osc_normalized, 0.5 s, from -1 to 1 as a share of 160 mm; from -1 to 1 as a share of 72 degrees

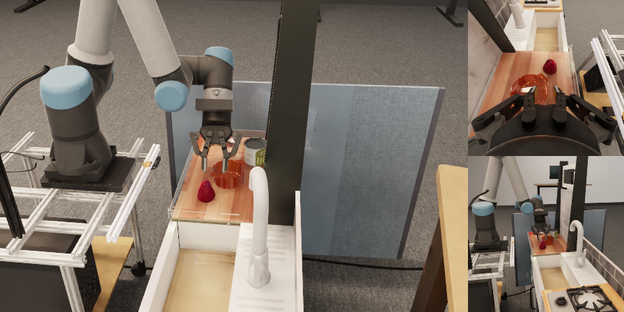R 345 9 41, 3 -62 -79, -100 -3 -1, 37. Camera 490 -933 668, -9 84 -53, 99 10 0

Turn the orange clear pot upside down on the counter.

[-0.001, -0.002, -0.001, 0.002, -0.001, 0.000, 0.13]
